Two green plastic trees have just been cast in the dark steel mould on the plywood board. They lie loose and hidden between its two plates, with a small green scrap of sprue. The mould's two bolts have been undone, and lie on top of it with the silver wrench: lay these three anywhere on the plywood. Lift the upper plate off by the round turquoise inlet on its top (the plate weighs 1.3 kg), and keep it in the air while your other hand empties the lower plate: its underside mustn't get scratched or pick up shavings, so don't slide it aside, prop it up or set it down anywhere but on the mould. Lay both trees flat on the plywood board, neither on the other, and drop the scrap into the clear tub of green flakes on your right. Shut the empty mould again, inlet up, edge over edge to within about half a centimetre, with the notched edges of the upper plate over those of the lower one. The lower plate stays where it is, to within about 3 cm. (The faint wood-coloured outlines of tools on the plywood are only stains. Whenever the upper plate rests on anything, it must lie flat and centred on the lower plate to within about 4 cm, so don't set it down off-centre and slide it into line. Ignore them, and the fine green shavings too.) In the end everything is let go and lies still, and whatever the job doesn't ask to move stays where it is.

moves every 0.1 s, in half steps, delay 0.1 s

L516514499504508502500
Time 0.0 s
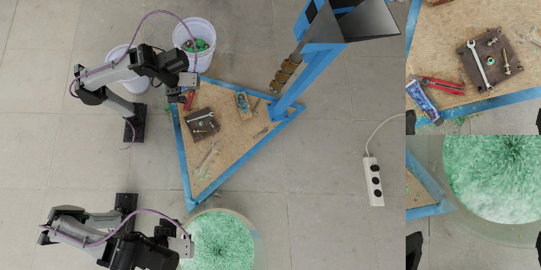C574 R478706215545589500498501400090 L482705351545589497494500400090

L530526496508516506500
L557556491513532513487
L577578487519544517487
L589602479523558519481
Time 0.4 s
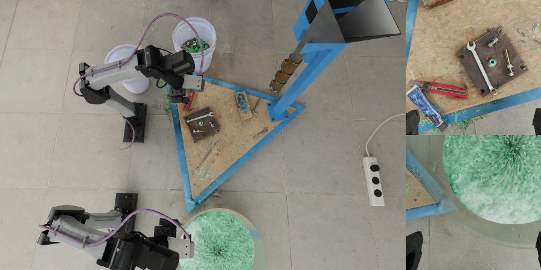C574 R478706215545589500498501400090 L489711350539592497483503401078

L594616476525566518488
L590626469525572518483
L584632465525574516488
L570632462523572515484
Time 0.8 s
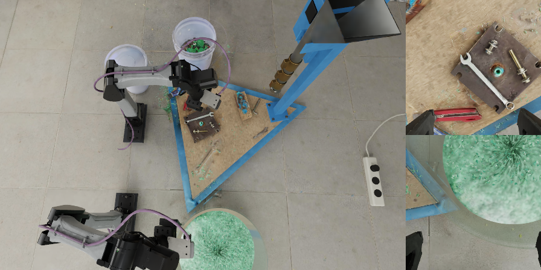C574 R478706215545589500498501400090 L504734344524597496447510416054

L558632461523572515490
L542612468519560513488
L530596476515550511493
L515570485509536511495
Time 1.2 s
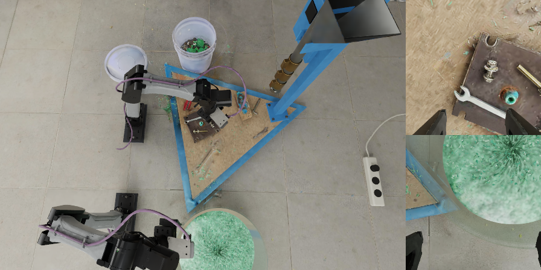C574 R478706215545589500498501400090 L510751339517599498426511433040

L505554490505526510500
L496546492503518510500
L492544494503514512500
L486546493503510514500
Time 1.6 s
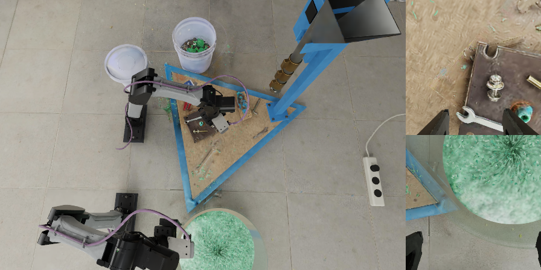C574 R478706215545589500498501400090 L513758338514599499420511442039

L482550495503506518500
L482538495501504514500
L484526497501504512500
L484516497499502510500
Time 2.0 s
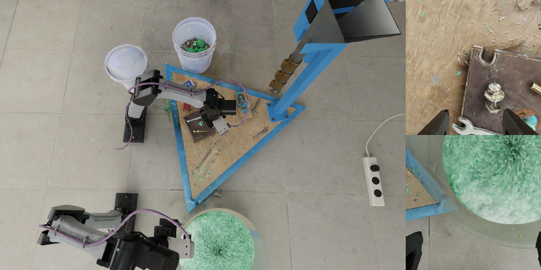C574 R478706215545589500498501400090 L512761338511599500419509443039

L486514497500502508500
L486514497500502508500
L484514497500502508500
L484514497499502510500
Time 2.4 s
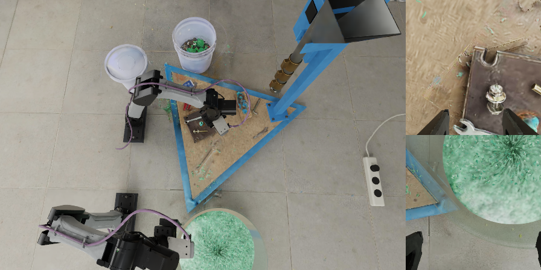C574 R478706215545589500498501400090 L513761338512599500419510443039

L484514497499502510500
L484514497499502510500
L482514497499502510500
L484514497499502510500
L484514497499502510500
L484514497499502510500
L484514497499502510500
L482514497499502510500
L484512497499502510500
L486508497500502508500
L488504497
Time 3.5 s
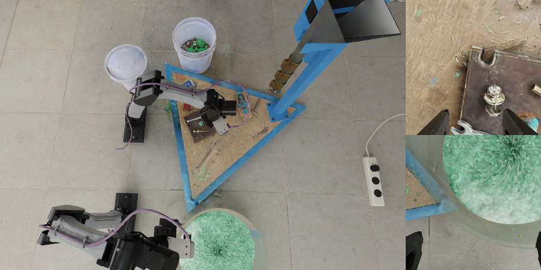C574 R478706215545589500498501400090 L512763338510600500418508443039

L490504495
L490502495
L490502495
L490502497
L492502498
L492502496
L492502496
L490508493498502506500
L489512489496502508500
L489514487494502508500
L489518485494502508500
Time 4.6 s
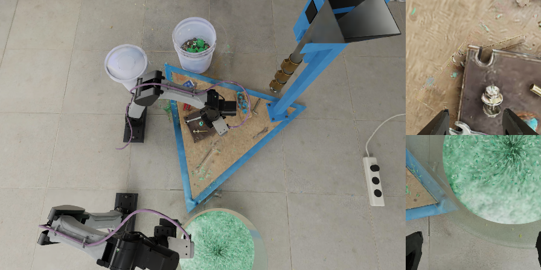C574 R478706215545589500498501400090 L512764338508600500418507443039

L489518485493502510500
L487518485493502510500
L487520487493502510500
L489518489496502508500
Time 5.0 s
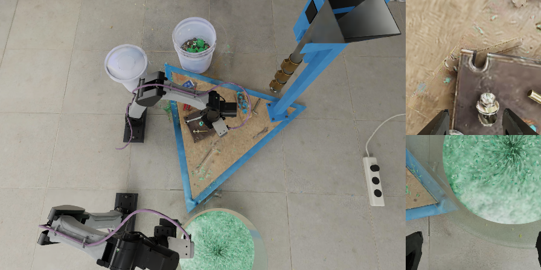C574 R478706215545589500498501400090 L511767337505600498418503443039

L489516491496502508500
L487520491495500510500
L487522491495500510500
L487520491495500510500
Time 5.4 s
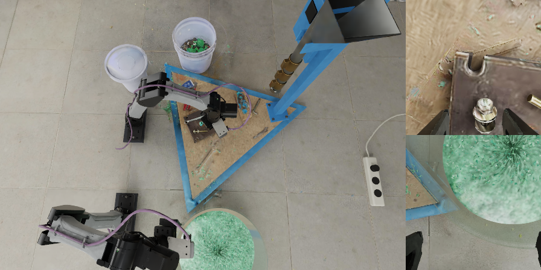C574 R478706215545589500498501400090 L510769337503600498417501444039

L487518491495500510500
L486518493498500508500
L486518493498500508500
L486520493497500510500
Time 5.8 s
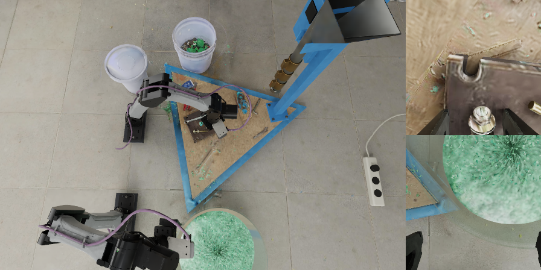C574 R478706215545589500498501400090 L510771337501600498417499444039

L486522493497500510500
L486522493497500510500
L500500500500500500500
hold
L500500500
L500498500
L498496500
L498494500
L498494500
L498494500500500500461
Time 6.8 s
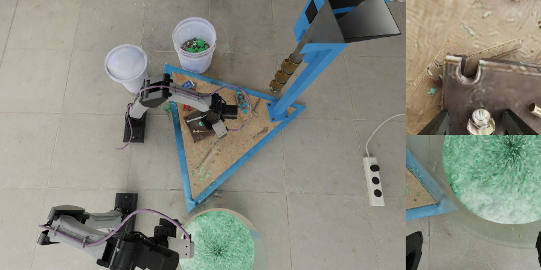C574 R478706215545589500498501400090 L510771337500600498417499444039

L498494500500500500461
L498494500500500500483
L498494500500500500483
L498494500500500500483
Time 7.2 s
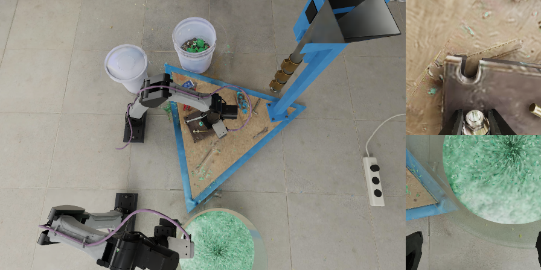C574 R478706215545589500498501400090 L509771337500600498417499444018

L504476498500500496490
L508456498499500490490
L518426501499498480490
L528396502498496470490
L545394513498482470490
L559410526495468476490
L577448545495444484490
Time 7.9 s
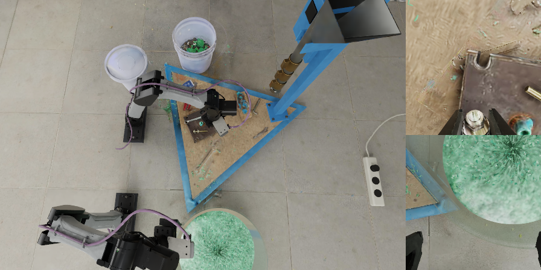C574 R478706215545589500498501400090 L515758337514599497420509441018

L586480567492426494490
L574520575490422503490
L558544570489426511490
L525558548493444516490
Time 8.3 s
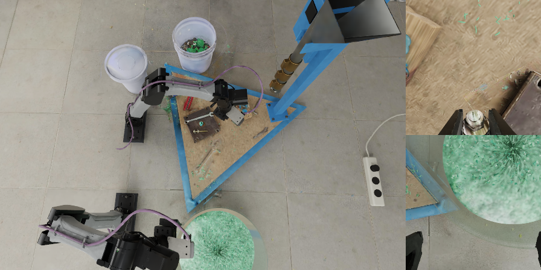C574 R478706215545589500498501400090 L529758347518598499444509417018

L512558531495460516490
L497562516497476518490
L491564509499484518490
L491560509499490516490
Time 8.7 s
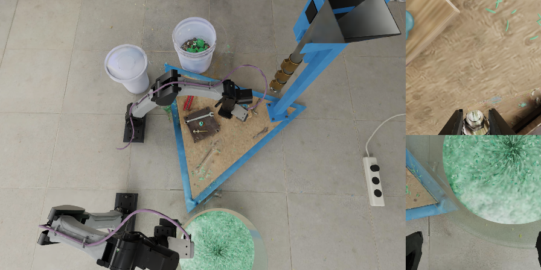C574 R478706215545589500498501400090 L530768350509600499456503410018

L489552509499492514490
L491544509499494510490
L491538509499494510490
L491534509500494508490
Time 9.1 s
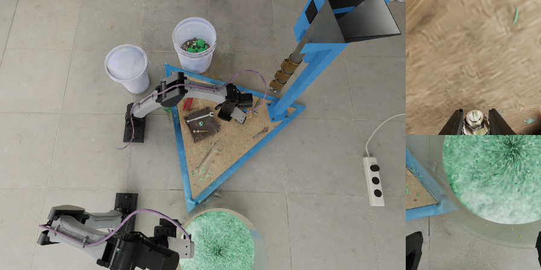C574 R478706215545589500498501400090 L528775350502600498456499410018

L491538509499494510490
L493528510500494508521
L495520510500494504521
L495520510500494504518
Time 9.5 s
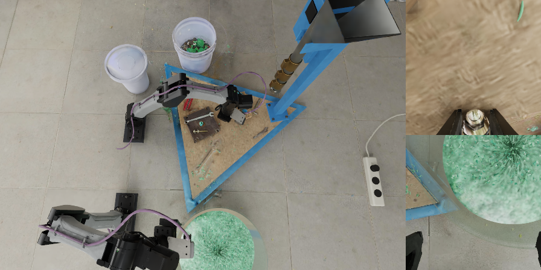C574 R478706215545589500498501400090 L527777350500600498456498410037

L495520510500494504500
L495520510500494504500
L495520510500494504500
L495520510500494504500
L495520510500494504500
L495520510500494504500
L495520510500496504500
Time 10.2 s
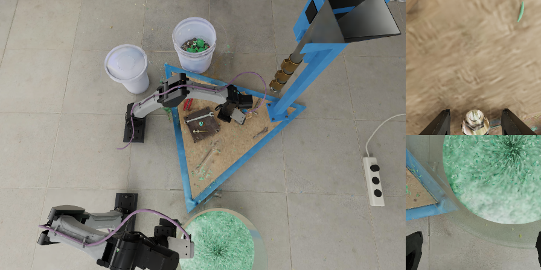C574 R478706215545589500498501400090 L527777350500600498457498410038

L495520510
L496520508
L496520508
L496520508
L500502508502498500500
L506484508502498496500
L513446509503498486500
L524410507503498476500
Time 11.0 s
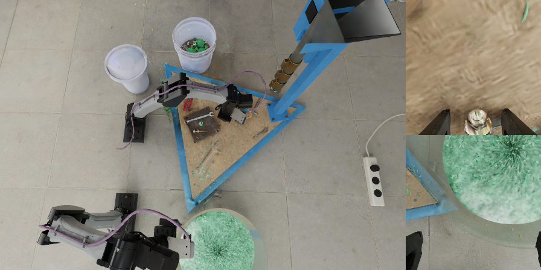C574 R478706215545589500498501400090 L527777350500600498458498409038

L524380501504496470500
L524352493502496464500
L506360474500488466500
L485386455498480474500
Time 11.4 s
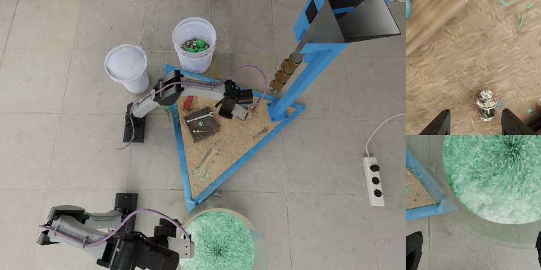C574 R478706215545589500498501400090 L530763351512599499462504408038

L450426429493466486500
L432450404491458491500
L412462396488448493500
L406462400487440491500
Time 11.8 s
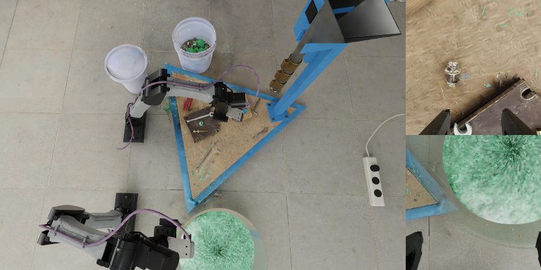C574 R478706215545589500498501400090 L515759337510599498481500402038

L419464421489440489495
L432470438489444489495
L459480457493458490500
L470490472494468492500
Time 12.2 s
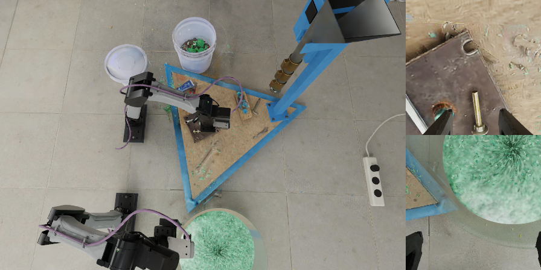C574 R478706215545589500498501400090 L503759328510599497503496400034

L483494481496478494500
L487496485498484496500
L493496488500492496500
L495500488500496498500
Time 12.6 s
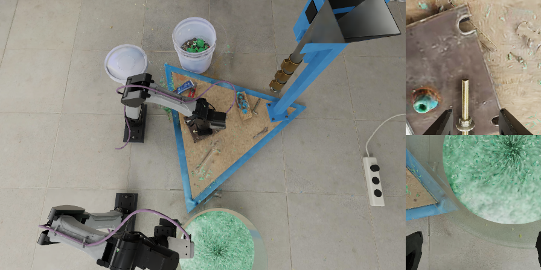C574 R478706215545589500498501400090 L500762327508600497514496401034

L497498490
L498494492
L498494492
L498494492
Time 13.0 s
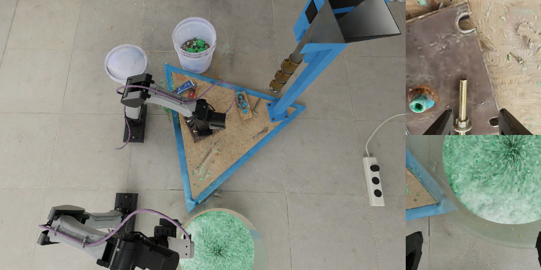C574 R478706215545589500498501400090 L501763327508600497515495401034

L498494492
L498494492
L498494494
L498494498
L500494500
